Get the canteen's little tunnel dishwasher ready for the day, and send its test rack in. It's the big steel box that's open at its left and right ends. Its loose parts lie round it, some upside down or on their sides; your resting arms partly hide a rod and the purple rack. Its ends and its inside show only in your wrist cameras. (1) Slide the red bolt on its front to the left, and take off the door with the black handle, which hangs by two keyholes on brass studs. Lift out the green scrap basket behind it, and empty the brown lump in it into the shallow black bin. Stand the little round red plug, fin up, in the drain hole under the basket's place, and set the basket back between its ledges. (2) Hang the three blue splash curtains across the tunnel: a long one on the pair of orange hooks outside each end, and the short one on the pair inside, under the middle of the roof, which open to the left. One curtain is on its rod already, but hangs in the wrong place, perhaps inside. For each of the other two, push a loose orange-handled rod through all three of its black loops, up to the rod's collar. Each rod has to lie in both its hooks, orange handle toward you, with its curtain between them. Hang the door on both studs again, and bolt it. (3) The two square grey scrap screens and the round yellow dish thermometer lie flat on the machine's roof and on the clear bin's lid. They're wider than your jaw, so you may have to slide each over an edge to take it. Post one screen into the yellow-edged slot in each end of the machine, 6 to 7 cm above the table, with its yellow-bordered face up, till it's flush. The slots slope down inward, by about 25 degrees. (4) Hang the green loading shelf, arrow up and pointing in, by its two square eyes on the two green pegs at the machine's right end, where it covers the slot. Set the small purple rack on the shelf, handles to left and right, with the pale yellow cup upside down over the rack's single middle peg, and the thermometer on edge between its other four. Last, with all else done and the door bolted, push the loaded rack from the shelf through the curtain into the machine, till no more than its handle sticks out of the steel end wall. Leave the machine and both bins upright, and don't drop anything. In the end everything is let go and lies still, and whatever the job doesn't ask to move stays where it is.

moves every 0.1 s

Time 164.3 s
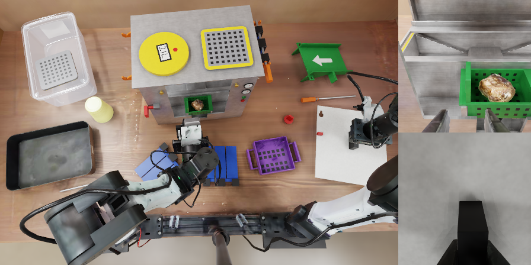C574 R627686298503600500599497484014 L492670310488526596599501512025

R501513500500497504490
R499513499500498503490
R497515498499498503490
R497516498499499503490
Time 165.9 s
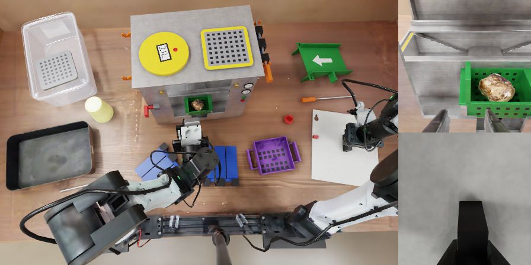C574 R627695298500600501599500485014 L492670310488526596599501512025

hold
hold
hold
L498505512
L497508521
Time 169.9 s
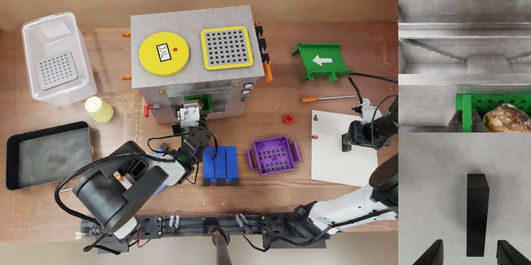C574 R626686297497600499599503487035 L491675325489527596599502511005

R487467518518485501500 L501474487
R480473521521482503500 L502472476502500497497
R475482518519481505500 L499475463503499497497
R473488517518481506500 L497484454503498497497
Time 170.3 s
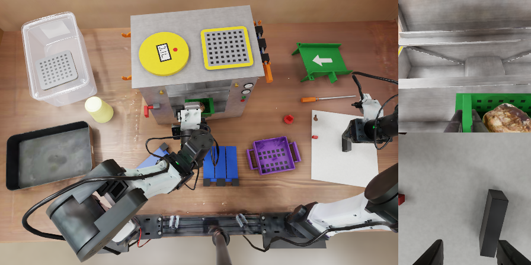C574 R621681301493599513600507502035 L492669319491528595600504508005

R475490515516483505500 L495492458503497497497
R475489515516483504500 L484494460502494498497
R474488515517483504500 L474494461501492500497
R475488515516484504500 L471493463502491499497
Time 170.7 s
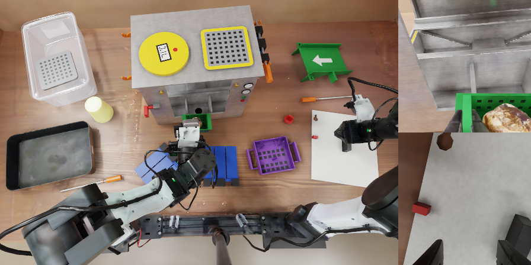C574 R615682304485596524598511517035 L489669306489531594599509509005

R475489514516484504500 L466491469502490500497
R476489514516484504500 L460494473502489501497
R475489513516484504500 L456494475502488502497
R480488512513488503500 L468495481503491500497
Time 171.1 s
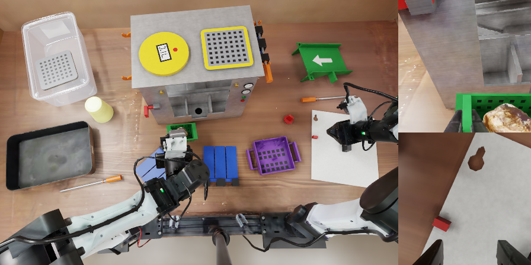C574 R610682306478593531595512529035 L479668299480534592598516515005

R479488511514488503500 L467493484504490502497
R479489512515487503500 L462494484504489506497
R476490511516485503500 L454494482504488508497
R480489510513488502500 L466494487505490505497
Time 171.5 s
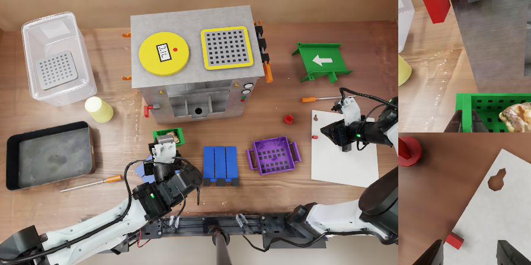C574 R605683308471588538591512541035 L469667293470533590594524523005

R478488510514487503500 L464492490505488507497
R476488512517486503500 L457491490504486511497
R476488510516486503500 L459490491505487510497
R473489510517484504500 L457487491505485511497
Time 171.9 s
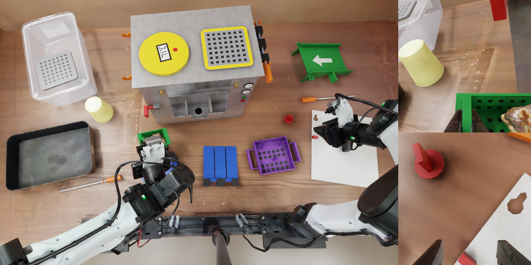C574 R600684310464583543585510551035 L458665291458530586589531533005

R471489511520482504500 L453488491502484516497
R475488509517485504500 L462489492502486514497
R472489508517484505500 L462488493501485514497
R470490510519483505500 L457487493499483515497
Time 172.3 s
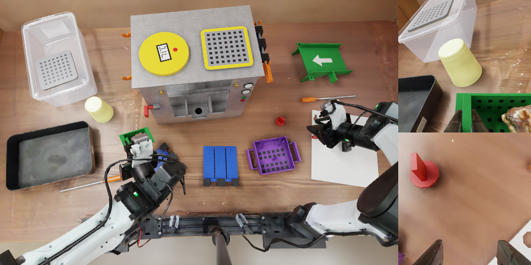C574 R594684312455575549577505564035 L446663290442526578579541545005

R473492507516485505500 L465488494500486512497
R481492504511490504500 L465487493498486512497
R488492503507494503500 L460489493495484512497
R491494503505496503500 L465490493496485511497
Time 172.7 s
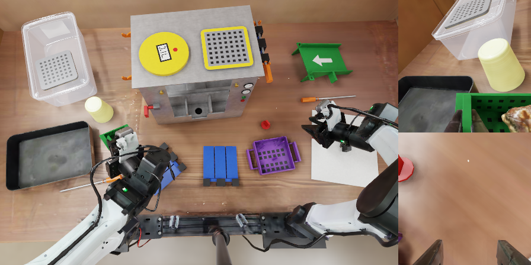C574 R590683313450570551572501570035 L435659290429522567567547556005

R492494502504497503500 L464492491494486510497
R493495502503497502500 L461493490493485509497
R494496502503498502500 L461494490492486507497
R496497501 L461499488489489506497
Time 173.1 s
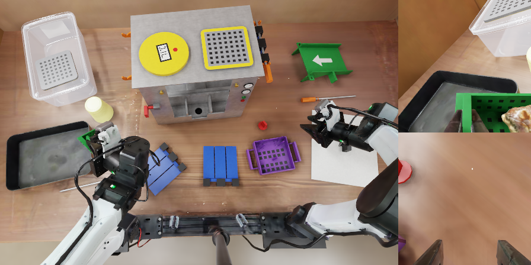C574 R588682313447567552570500571035 L422655288417520552554553566005

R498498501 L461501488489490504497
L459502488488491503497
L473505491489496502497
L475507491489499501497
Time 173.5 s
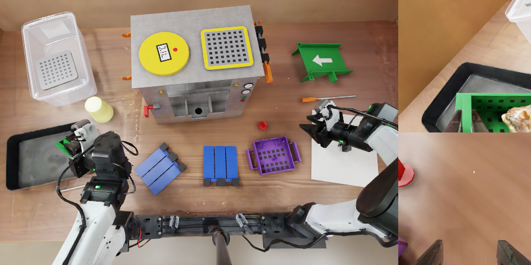C574 R588682314446566552570500572035 L409654284410522539544558568005

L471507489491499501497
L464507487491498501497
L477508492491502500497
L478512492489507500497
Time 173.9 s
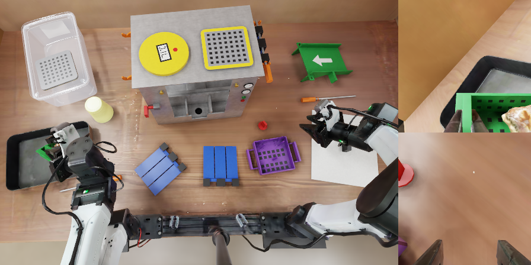C574 R588682314446566552570500572035 L398653280408524532539562568005

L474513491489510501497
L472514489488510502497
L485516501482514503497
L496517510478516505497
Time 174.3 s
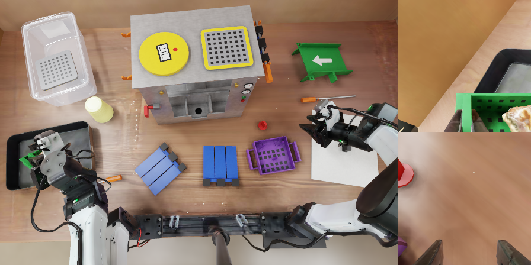C574 R588682314446566552570500572035 L388654275408524531538568562005

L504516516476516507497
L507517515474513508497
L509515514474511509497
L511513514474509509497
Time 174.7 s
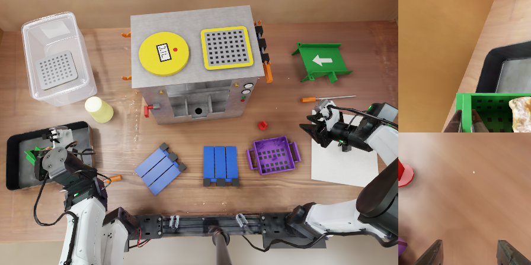C574 R588682314446566552570500572035 L388659281411527537540585535005

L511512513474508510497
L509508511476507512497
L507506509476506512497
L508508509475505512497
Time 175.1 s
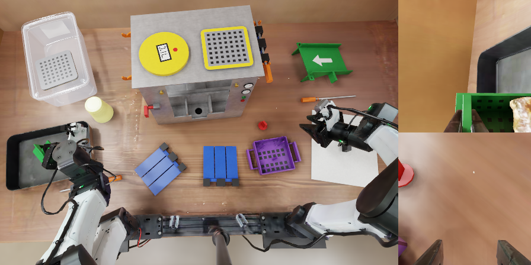C574 R588682314446566552570500572035 L391663286412528539534594508005

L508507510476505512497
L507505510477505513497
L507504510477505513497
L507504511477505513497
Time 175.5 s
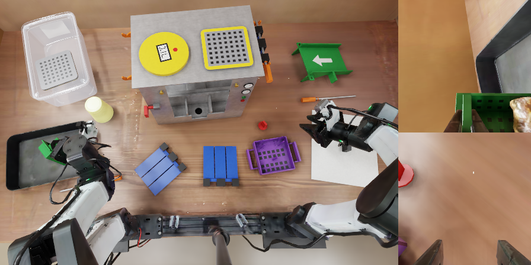C574 R588682314446566552570500572035 L393667290412529539523596482005

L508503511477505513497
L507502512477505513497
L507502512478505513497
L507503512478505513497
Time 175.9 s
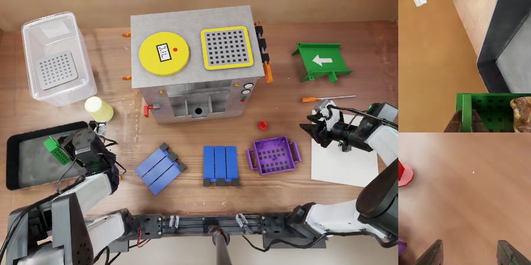C574 R588682314447567552570500572035 L395670294412529539511590457005

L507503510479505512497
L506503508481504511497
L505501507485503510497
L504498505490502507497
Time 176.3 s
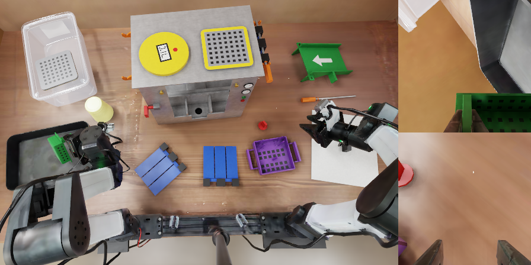C574 R588682314447567552570500572035 L397673296412529538500580440005

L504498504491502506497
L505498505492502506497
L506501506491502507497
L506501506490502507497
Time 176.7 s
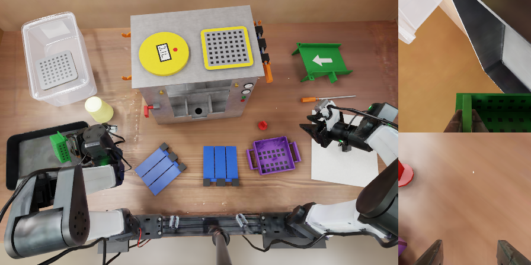C574 R588682314447567552570500572035 L398675297412528538494573432005

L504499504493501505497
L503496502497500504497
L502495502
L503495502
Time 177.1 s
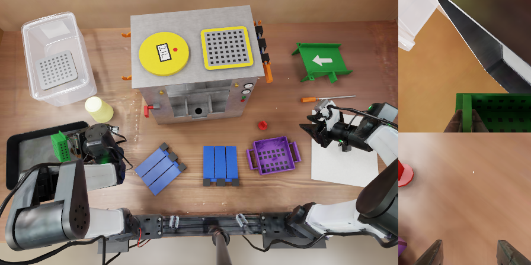C574 R588682314447567552570500572035 L398676298412528537491569428005

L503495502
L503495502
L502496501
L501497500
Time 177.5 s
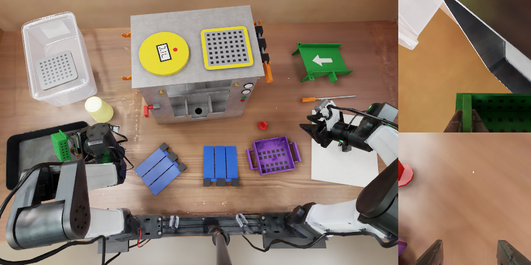C574 R588682314447567552570500572035 L399675298411527537491569428005

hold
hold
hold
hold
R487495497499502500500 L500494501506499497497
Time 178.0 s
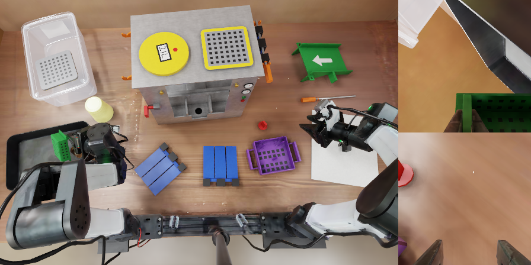C574 R588682314447567552570499572035 L399675298411527537491569428005

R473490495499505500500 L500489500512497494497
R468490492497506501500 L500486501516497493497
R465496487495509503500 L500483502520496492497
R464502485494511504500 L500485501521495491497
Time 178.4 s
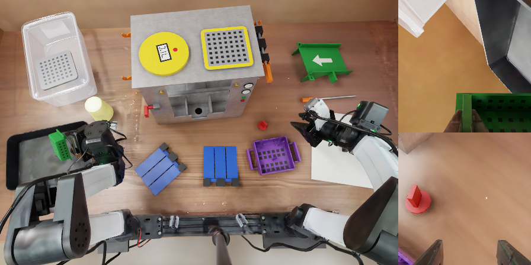C574 R577676313450565557571493570035 L399671298411527537497577436005

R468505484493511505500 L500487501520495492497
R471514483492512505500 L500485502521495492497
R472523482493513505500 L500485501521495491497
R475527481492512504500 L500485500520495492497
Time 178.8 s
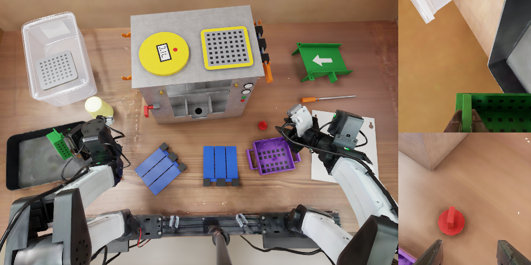C574 R565678309453564561576494565035 L399667298411527537506587451005

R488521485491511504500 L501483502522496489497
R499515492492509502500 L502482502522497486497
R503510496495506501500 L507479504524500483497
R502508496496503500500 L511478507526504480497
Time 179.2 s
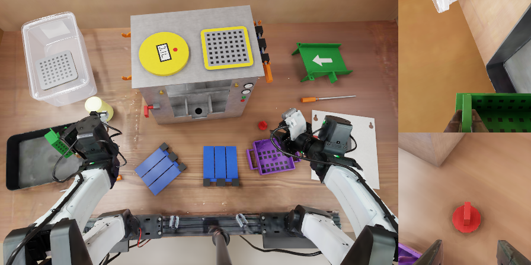C574 R563680307456565561580499560035 L400662297413531538518592465005

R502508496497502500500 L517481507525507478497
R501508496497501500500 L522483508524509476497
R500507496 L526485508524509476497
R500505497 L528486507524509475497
